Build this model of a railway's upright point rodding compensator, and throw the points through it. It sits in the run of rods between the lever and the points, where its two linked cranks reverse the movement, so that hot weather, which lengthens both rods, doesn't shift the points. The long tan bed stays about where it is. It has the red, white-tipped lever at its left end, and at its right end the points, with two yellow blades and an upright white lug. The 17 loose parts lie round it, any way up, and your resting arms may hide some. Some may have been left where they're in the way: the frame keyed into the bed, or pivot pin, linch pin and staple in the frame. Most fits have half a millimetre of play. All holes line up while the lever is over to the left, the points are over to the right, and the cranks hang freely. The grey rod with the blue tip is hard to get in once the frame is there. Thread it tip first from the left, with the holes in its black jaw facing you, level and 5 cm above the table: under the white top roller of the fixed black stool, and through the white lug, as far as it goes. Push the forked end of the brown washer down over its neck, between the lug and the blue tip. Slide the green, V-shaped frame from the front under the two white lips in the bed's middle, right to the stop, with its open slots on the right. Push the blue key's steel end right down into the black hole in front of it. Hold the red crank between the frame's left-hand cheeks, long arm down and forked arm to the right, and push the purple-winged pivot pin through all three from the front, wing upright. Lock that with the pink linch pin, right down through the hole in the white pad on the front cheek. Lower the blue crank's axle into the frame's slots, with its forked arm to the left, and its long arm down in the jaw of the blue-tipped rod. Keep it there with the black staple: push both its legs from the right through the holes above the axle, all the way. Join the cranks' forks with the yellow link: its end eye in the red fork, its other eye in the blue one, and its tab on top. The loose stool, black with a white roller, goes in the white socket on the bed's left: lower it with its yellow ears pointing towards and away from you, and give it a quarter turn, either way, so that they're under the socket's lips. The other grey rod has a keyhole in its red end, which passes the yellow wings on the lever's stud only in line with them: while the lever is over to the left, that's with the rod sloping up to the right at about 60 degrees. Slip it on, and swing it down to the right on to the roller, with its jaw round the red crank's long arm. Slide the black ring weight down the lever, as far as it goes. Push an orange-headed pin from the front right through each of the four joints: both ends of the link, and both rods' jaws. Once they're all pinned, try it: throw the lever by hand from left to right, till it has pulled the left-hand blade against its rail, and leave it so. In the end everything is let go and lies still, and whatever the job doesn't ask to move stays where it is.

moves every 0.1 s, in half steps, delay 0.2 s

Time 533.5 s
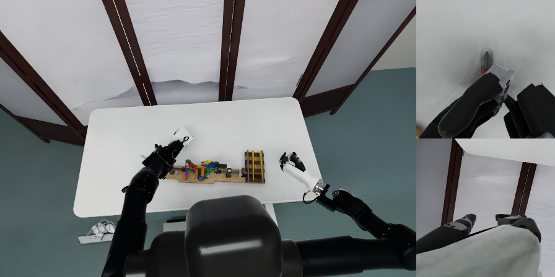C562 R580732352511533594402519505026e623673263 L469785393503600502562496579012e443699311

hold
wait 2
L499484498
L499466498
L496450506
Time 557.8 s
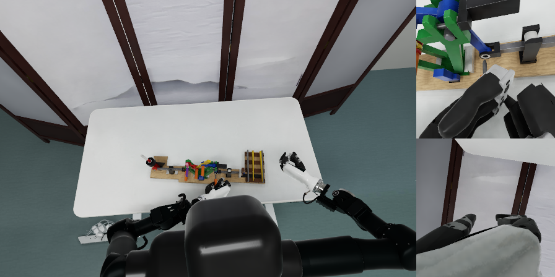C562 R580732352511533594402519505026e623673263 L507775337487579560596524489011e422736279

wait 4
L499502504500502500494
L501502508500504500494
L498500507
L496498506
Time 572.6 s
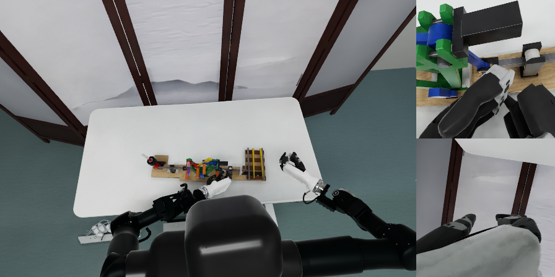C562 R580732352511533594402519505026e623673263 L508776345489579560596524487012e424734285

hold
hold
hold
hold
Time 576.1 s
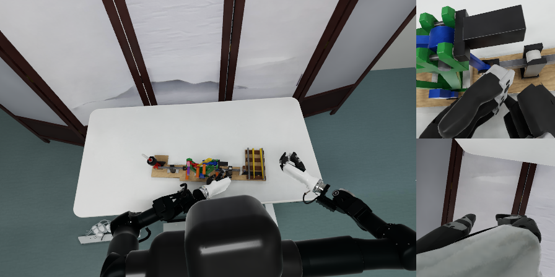C562 R580732352511533594402519505026e623673263 L508776346489579560596524487012e424734284

L501496502
L501496504
L501496504
L501498504
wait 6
L501496502
L503496501
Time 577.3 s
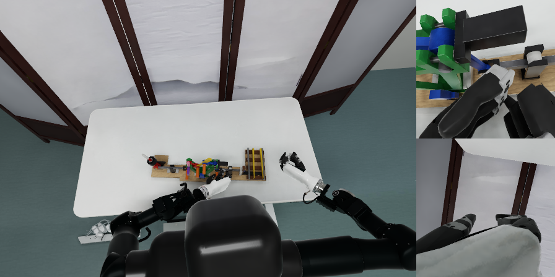C562 R580732352511533594402519505026e623673263 L508776346489579560596524487012e424734285

hold
L503500501
hold
L503502501
hold
L500502500
L498502501
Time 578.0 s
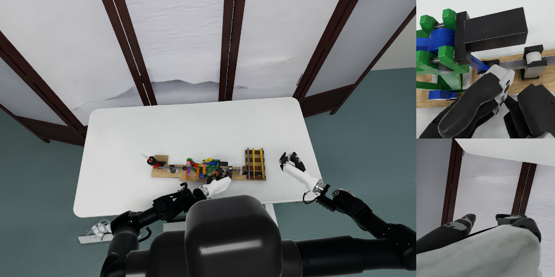C562 R580732352511533594402519505026e623673263 L508776346489579560596523487012e424734285

hold
L496502501
L496500501
L496498501
L496498501
L496498501
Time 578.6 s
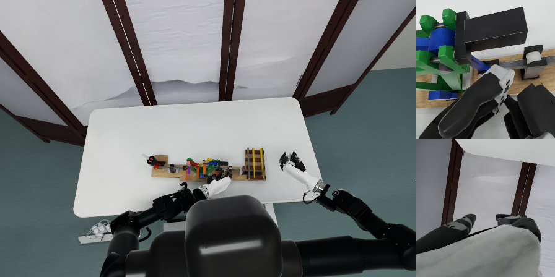C562 R580732352511533594402519505026e623673263 L508776346489579560596523487012e424734285

L498496501
L499496503
L501500502
L501502502
hold
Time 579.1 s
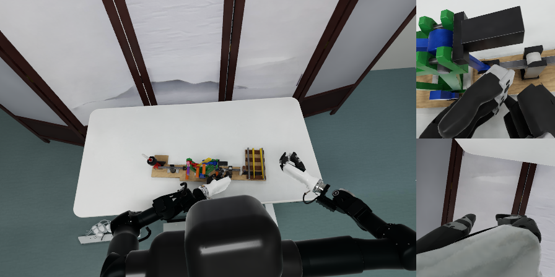C562 R580732352511533594402519505026e623673263 L508776346489579560596523487012e424734285

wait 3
L498502501500500500514
L500502500500500500506
L500502500500500500489
L498502501500500500488
L498502501500500500494
L500502500500500500494
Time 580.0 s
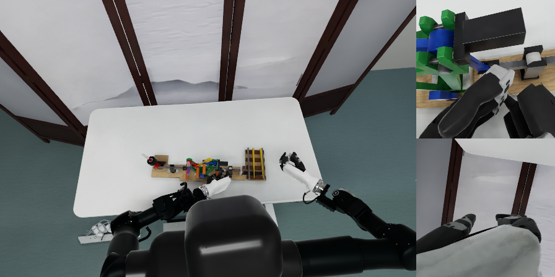C562 R580732352511533594402519505026e623673263 L508776346489579560596523487012e424734285

L500502500500500500494
L498502501
L497500503
L497500503
L496498506
L496498506
L496500506
L496500506
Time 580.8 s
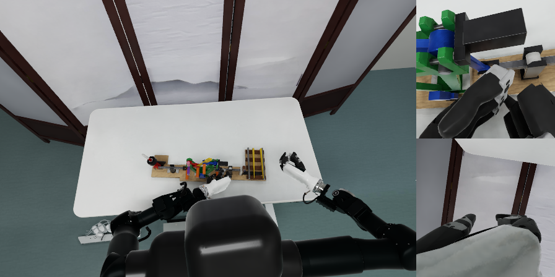C562 R580732352511533594402519505026e623673263 L508776346490580560596523486012e424733285

L496498506
L498498505
L497500503
L495500504
L498498505
L497498503
L497500503
L497500503
L497498503
L497500503
L496498506
L496498508
L496498506
L498498505
L498498505
L498500505
L498500505
L497498503
L497498503
L497500503
L497500503
L497500503
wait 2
L498500505
L498500507
L499500504
hold
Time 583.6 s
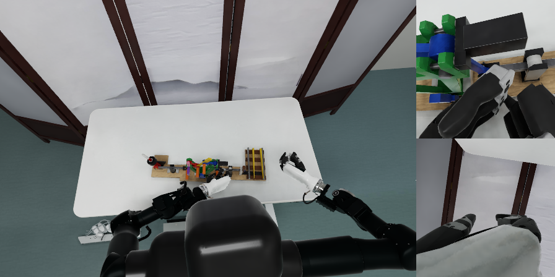C562 R580732352511533594402519505026e623673263 L508776348489579560596523486012e424733285

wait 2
L499500503500500500521
L499500503500500500521
L501500502500498500510
L505504492
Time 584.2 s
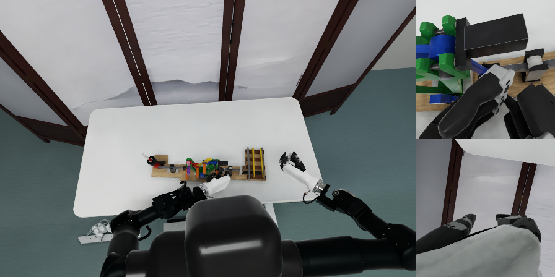C562 R580732352511533594402519505026e623673263 L508775349489579560596523487016e424733286

L507504491
L504504492
L504504492
L502502495
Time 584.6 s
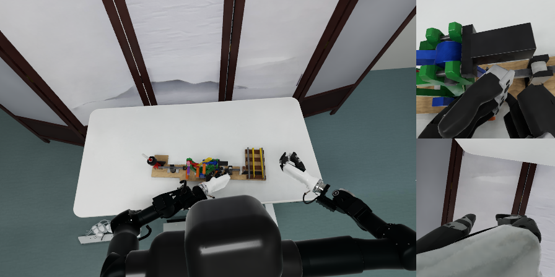C562 R580732352511533594402519505026e623673263 L508775349488579560596524488021e424733286

hold
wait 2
L505492496
L512484491
L524468485
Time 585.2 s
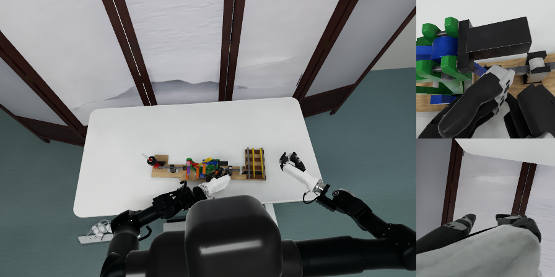C562 R580732352511533594402519505026e623673263 L508775348489579560596524487021e425733286

L531454480
L545432466511514494505
L554416457520524491505
L522424490531514497500
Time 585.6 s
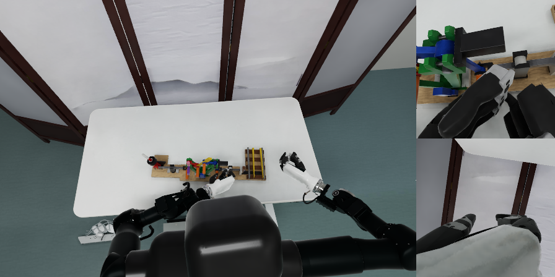C562 R580732352511533594402519505026e623673263 L513769344490579560596523486021e427733287

L489434528537500503500
L469438543539494507500e475464530
L465436545539492507500e473458536
L457432552541490508500
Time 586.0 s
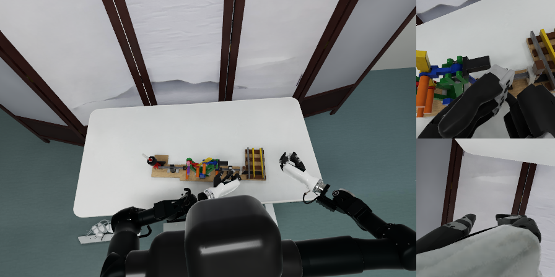C562 R580732352511533594402519505026e623673263 L516753344495562578595526485023e424730290

L456434548539490509500
L453436545539488509500
L450436544538486510500
L447436541536486510500e478462521
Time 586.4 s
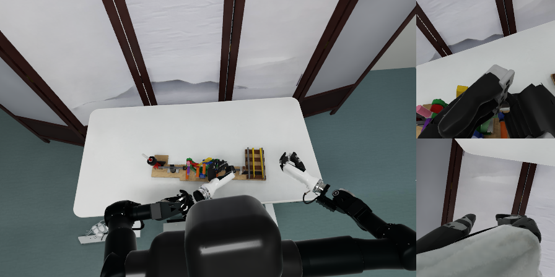C562 R580732352511533594402519505026e623673263 L508742353487540591594533499023e420724294

L444436538536484512500e477460519
L441430537538484512500
L441434532536484512500
L438436529536484512500
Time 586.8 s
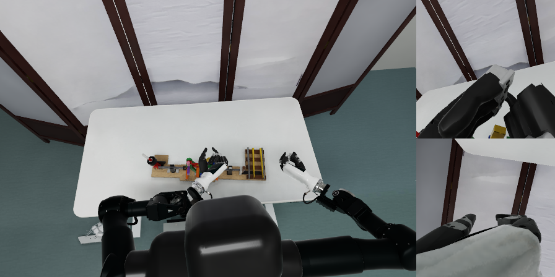C562 R580732352511533594402519505026e623673263 L497729361474514596591538519023e416718297

L439436525535484513500
L437438521533482515500
L439436518535482515500
L439438514535482515500
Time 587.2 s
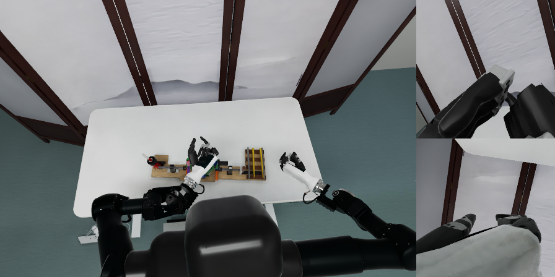C562 R580732352511533594402519505026e623673263 L486716366464487592584538538023e412714297

L440440509533482515500
L443440506532482518500e475506477
L444442504532482518500e474516471
L442458498528482518500
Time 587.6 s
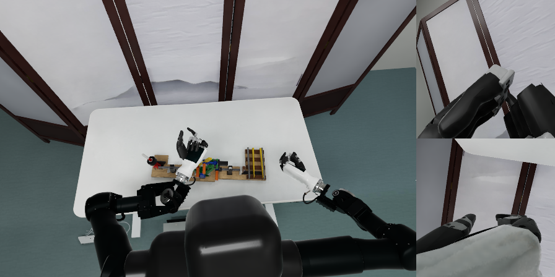C562 R580732352511533594402519505026e623673263 L474702369456460581574534557023e408710297

L445456497530482519500
L450450493531482521500e480512473
L456452491530484523500e479518467
L459468487527484522500
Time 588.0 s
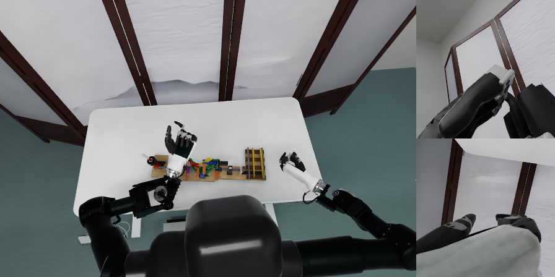C562 R580732352511533594402519505026e623673263 L464690368454437563563528573023e403711293

L459466487528482524500
L465464485528484524500
L469464484528484524500e485516469
L472466482529484526500e488524466
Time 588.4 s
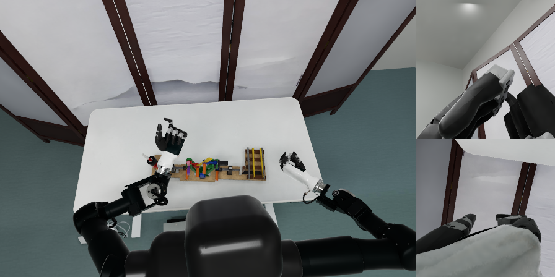C562 R580732352511533594402519505026e623673263 L456682365460419543550520584023e400713288

L475486484522484526500
L479484484523486528500
L483482483526486529500
L486484484524486532500e490514474
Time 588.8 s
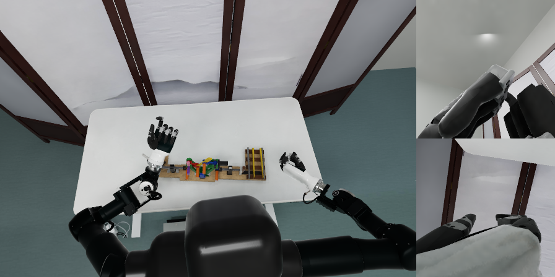C562 R580732352511533594402519505026e623673263 L451675360473406522538511592023e397715283

L487486483524486532500e493520470
L491508488517486530500
L494506489518488532500
L495506491519488534500
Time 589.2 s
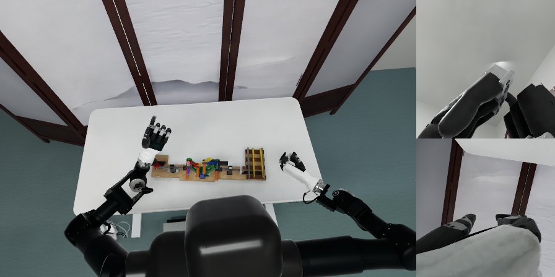C562 R580732352511533594402519505026e623673263 L450671356496400501528500596023e394715279

L497510492519488535500e495508481
L500514494518488536500e497514480
L500532500512488534500
L499532503511490536500
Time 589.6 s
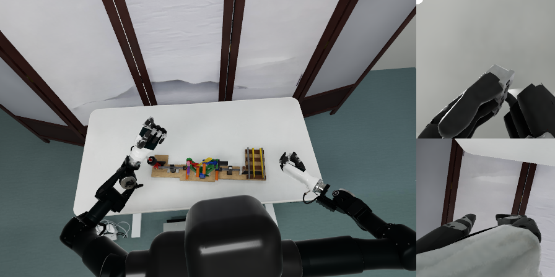C562 R580732352511533594402519505026e623673263 L450672353522403488521493597023e392714276

L495532504511488536500
L493534505512488538500e493498488
L490538508512490538500e496502489
L488552513507490536500
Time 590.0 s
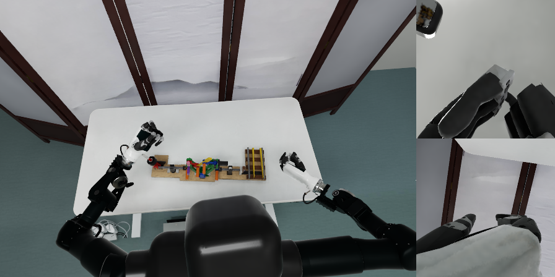C562 R580732352511533594402519505026e623673263 L451678353544412483517489598023e390713274

L486552514507488538500
L480552516507488538500
L478554516506488538500
L475558518504488539500
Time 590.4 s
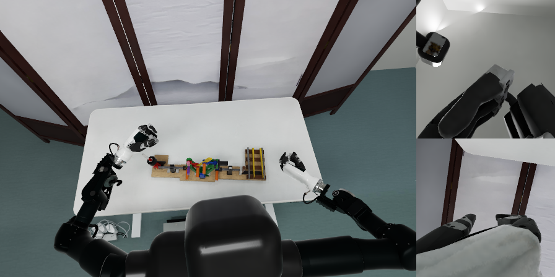C562 R580732352511533594402519505026e623673263 L449690355570431482513487598023e389712273

L470558517504488539500e495498493
L479534512502492523500e502508493
L479540512501494519500
L475558513500492530500
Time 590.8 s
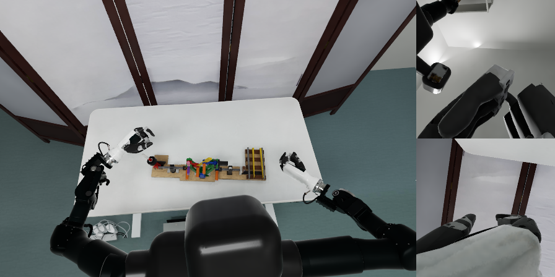C562 R580732352511533594402519505026e623673263 L445700358585450486509487599023e388710272

L475542513500492523500
L470540511500492523500
L466552512500492528500
L466546512501492525500e499502498
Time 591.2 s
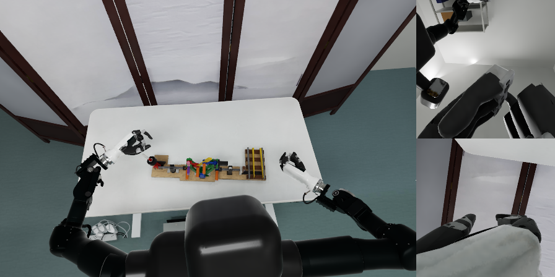C562 R580732352511533594402519505026e623673263 L441710360593466490507489599023e387710271

L466544512500494523500e502504499
L466556511496494525500
L466554511496492525500
L465552509498492524500
